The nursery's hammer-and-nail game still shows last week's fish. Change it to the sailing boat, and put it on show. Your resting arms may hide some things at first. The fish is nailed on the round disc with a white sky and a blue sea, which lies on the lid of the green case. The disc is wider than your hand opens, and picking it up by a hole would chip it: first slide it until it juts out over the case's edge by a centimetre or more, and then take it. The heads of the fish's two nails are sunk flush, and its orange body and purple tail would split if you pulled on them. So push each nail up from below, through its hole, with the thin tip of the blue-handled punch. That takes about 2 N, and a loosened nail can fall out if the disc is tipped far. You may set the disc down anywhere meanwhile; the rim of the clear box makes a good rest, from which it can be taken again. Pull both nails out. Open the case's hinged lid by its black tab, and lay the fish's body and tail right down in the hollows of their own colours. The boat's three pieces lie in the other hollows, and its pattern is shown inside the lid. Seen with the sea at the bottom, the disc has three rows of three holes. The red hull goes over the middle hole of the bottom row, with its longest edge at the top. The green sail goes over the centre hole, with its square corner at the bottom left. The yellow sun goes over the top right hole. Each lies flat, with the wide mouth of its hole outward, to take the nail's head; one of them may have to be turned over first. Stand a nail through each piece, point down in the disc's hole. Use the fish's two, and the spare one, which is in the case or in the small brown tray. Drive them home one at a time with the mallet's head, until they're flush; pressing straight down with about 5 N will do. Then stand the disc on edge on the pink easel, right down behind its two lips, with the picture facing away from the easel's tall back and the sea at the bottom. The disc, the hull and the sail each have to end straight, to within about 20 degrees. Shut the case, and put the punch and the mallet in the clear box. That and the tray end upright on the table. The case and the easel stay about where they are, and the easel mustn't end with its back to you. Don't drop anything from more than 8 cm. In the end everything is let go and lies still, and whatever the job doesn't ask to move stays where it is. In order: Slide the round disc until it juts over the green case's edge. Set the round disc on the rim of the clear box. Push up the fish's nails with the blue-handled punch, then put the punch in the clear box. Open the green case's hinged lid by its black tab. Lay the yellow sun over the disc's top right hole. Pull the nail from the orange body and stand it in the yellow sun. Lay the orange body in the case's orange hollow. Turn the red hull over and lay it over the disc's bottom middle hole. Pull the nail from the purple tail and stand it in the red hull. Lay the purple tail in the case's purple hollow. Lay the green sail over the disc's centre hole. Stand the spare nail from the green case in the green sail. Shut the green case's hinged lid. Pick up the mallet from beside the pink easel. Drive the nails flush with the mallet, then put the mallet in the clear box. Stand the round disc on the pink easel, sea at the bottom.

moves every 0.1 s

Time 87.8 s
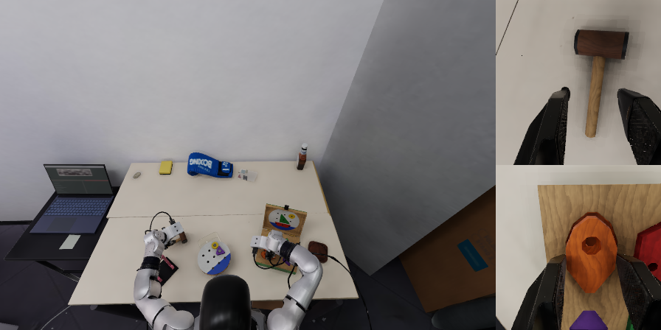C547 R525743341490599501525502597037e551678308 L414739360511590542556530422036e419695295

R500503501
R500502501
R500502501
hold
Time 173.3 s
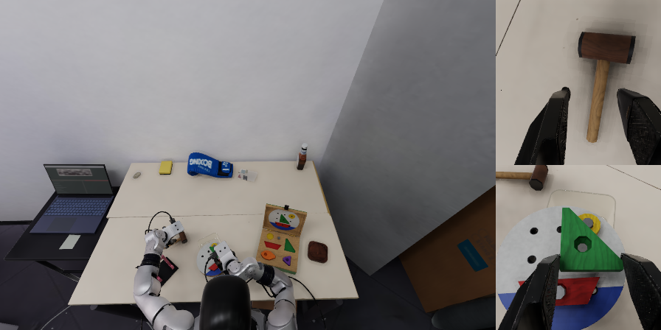C547 R472726337451561563579500561047e532714304 L414740362510590542558529424035e419692297

R488505495498497498490e487503500
R491506496498498498490e489505498
R492506497
R495505499500499499490
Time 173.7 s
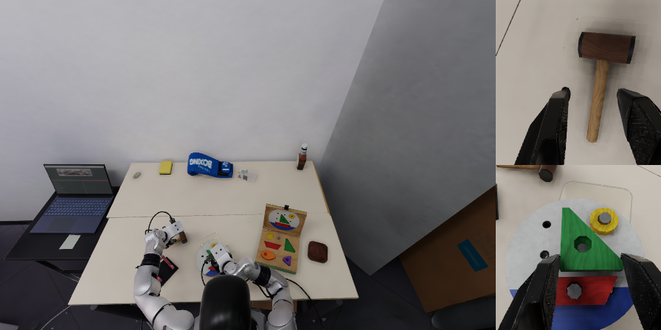C547 R469729335451563560577500564047e529715304 L414740362510590542558529424035e419692297

R494505498500499499490
R494506497499498499490
R494505498
R495504500501499500490
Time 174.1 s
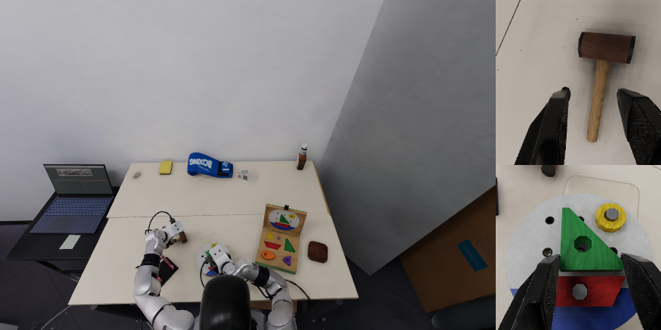C547 R468731335451564558576500565047e528715303 L414740362510590542558529424035e419692297

R496502500
R497500500
R498499500
R497499500
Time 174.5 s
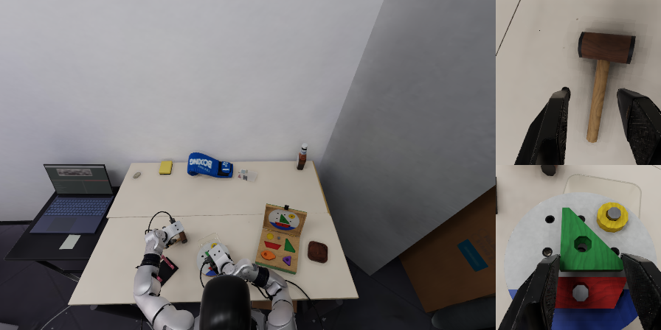C547 R468731335451564559576499565047e528716303 L414740362510590542558529424035e419692297

R497499500
R498499500
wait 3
R500502499
R501505499499500500490
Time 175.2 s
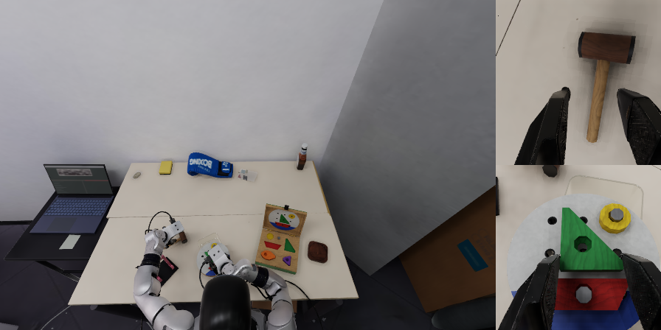C547 R467731335450564559576499565047e528716303 L414740362510590542558529424035e419692297

R501506499
R501507499
R501508500
R501506501
